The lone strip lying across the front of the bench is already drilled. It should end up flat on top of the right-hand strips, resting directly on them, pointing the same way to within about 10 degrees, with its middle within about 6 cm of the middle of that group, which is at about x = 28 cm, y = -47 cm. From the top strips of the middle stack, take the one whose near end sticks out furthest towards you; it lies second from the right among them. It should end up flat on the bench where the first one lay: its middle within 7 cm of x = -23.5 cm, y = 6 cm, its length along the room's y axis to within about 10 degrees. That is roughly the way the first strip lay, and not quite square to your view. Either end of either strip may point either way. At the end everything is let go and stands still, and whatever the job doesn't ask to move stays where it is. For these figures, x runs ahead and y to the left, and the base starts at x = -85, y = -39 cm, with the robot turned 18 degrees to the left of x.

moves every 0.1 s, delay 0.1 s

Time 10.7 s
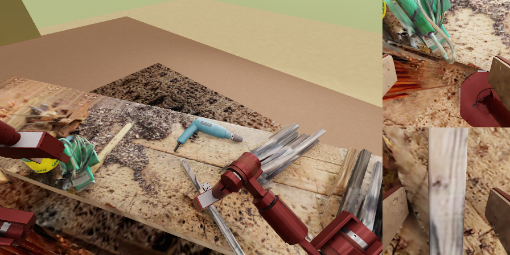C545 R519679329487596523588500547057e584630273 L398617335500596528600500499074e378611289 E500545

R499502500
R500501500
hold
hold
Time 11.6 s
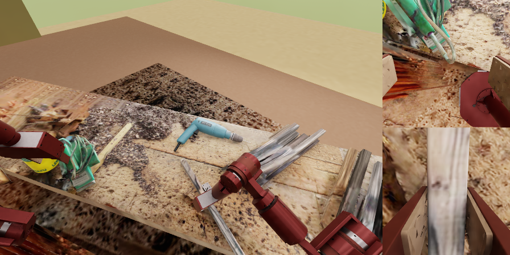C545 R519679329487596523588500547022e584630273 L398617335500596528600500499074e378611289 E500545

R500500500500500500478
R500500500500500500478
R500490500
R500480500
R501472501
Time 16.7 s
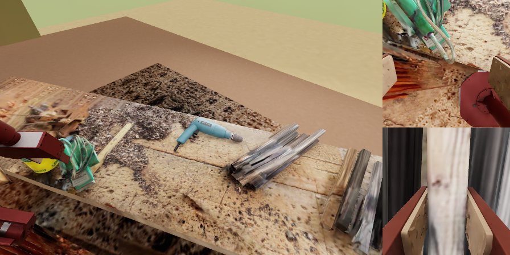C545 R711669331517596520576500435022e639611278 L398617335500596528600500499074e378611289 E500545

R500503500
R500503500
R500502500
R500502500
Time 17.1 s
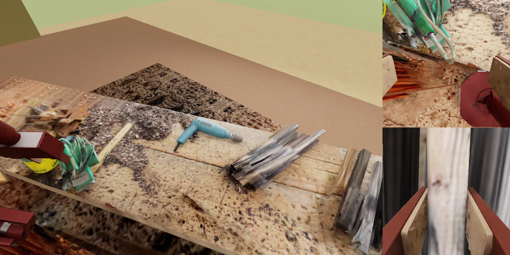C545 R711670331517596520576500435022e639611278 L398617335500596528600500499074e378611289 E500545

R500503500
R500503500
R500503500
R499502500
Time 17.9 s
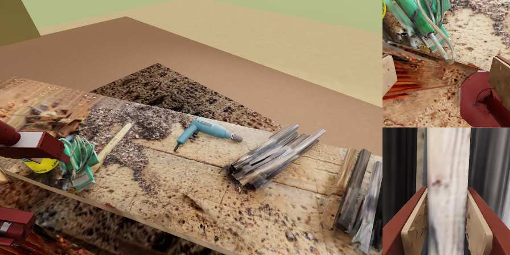C545 R711672331517596520576500435022e639611277 L398617335500596528600500499074e378611289 E500545

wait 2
R500500500499500500530
R500500500499500500530
R500500500500500500515
hold
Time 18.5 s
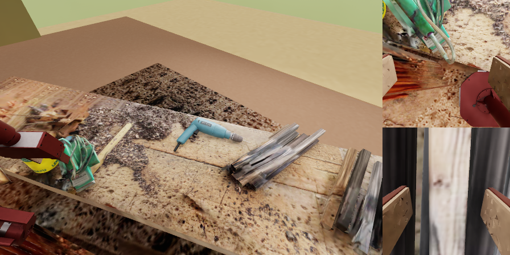C545 R711672331517597520576500435051e639611277 L398617335500596528600500499074e378611289 E500545

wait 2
R500490500
R500480500
R500467501
R500458501
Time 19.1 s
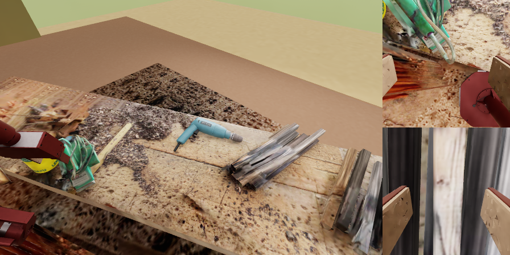C545 R711664331517597519576500434051e640609279 L398617335500596528600500499074e378611289 E500545

R501456500
R500456500
R500455501
R501455500
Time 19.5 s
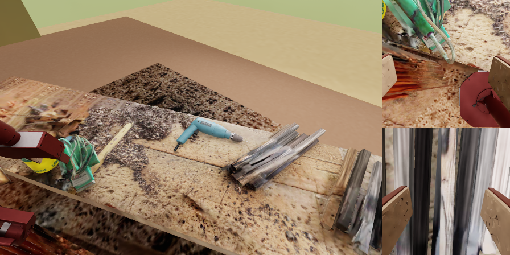C545 R711647331517597519576500435051e642604283 L398617335500596528600500499074e378611289 E500545

R501455500e513482504
R500456500e514481503
R501475500
R501494500
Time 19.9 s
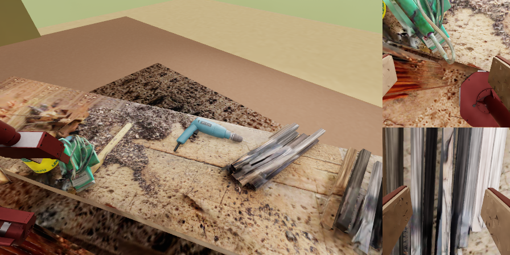C545 R711629331517597520576500435051e645596286 L398617335500596528600500499074e378611289 E500545

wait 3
R497501503e498501501
R488506509500501501500e493503503
R477512516499502502500e487506506
R465516524498502503500e481508509
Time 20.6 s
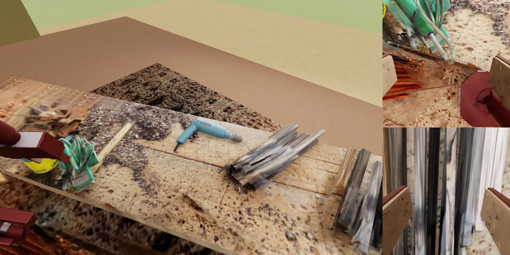C545 R708630333517597519574500433051e644597287 L398617335500596528600500499074e378611289 E500545

R453520530497502504500e475510511
R442524532497503504500e469513512
R432527533497503504500e463515511
R423529533496503504500e459515510
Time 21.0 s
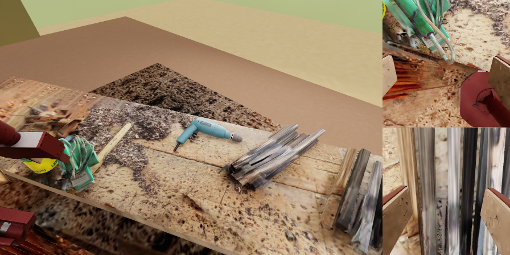C545 R682641348511598514570502429051e630602292 L398617335500596528600500499074e378611289 E500545

R416529530496503504500e456514508
R410528526496503504500e453514506
R406526521496504503500e451512503
R404523515497504503500e450512500
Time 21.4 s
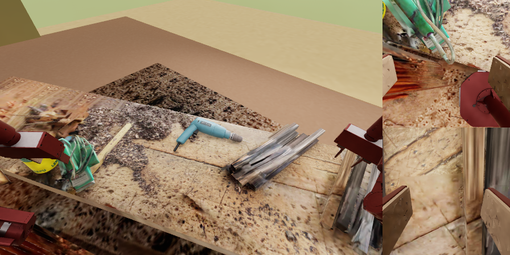C545 R649651359507599508565501424051e613607295 L398617335500596528600500499074e378611289 E500545

R403521509497503503500e451510497
R406518503497503503500e453508495
R410514498497503502500e456506493
R417511494498503502500e460504492
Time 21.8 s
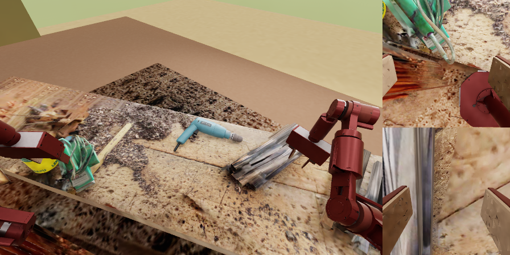C545 R603661362503600503559500419051e591611293 L398617335500596528600500499074e378611289 E500545

R426507492499503502500e464503491
R437505490499502501500e469501491
R449503491499501501500e475500492
R463502493e483499495
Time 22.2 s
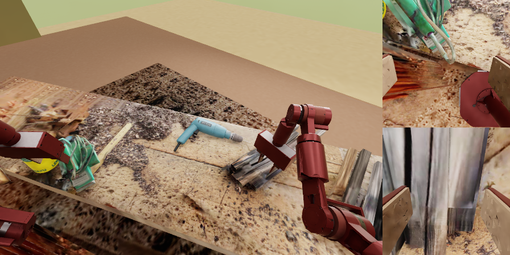C545 R578663359501600501556500417051e578612290 L398617335500596528600500499074e378611289 E500545

R480501495499501501500e491500497
R493500498e496500499
hold
hold
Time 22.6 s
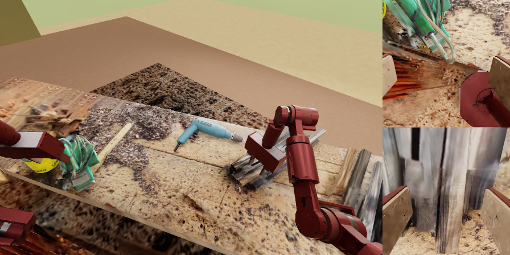C545 R570664357500600500555500417051e574612289 L398617335500596528600500499074e378611289 E500545

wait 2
R501504501500499499500
R502508502
R502508502
R502507502501499500500
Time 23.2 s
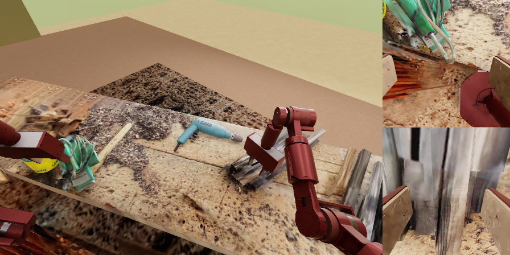C545 R570666358501600500556500417051e574612289 L398617335500596528600500499074e378611289 E500545

R501504501
R501504500
R501505500e508503501
R500505500e508503501
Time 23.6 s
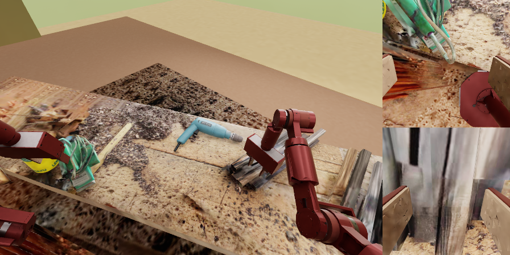C545 R570668358501600501556501417051e575613288 L398617335500596528600500499074e378611289 E500545

R501505500
R500505500
R500504500
R500503500
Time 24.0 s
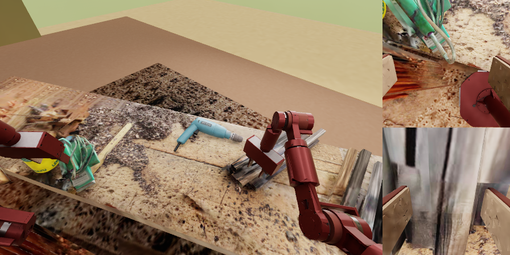C545 R571670358501600501557500418051e576614288 L398617335500596528600500499074e378611289 E500545

R500503500
R500503500
R500503500
R500503500
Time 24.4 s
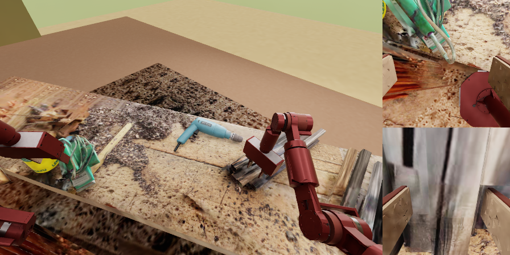C545 R570671358501600501557500418051e577614288 L398617335500596528600500499074e378611289 E500545

R501503500
R501502500
R500502500
R500503500e506502501
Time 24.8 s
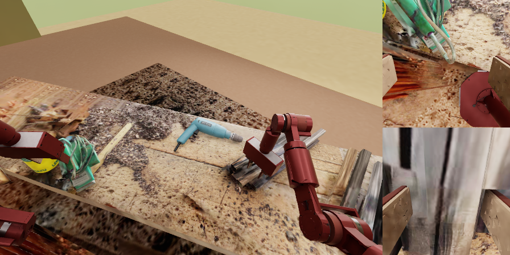C545 R571672358501600501557500418051e577615288 L398617335500596528600500499074e378611289 E500545

R500503499e507502501
R501502500
R500502500
R500502500
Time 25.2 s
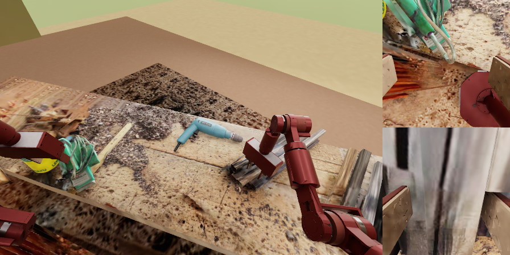C545 R571673358501600501557500418051e578615288 L398617335500596528600500499074e378611289 E500545

R500502500
hold
hold
hold
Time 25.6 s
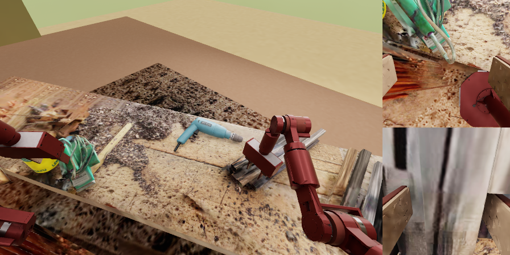C545 R571674358501600501557500418051e578615288 L398617335500596528600500499074e378611289 E500545

hold
R500500500500500500460
R500500500500500500460
R500500500500500500470
R500500500500500500470
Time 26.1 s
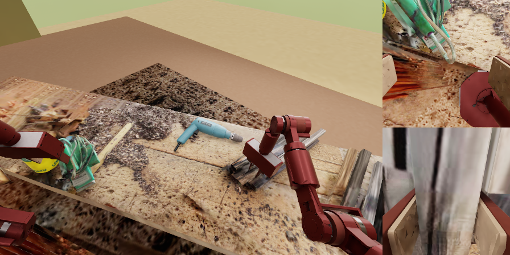C545 R571674358501600501556500417030e578615288 L398617335500596528600500499074e378611289 E500545

R500500500500500500470
R500489500
R500480500501500498490
R500472501502500497490
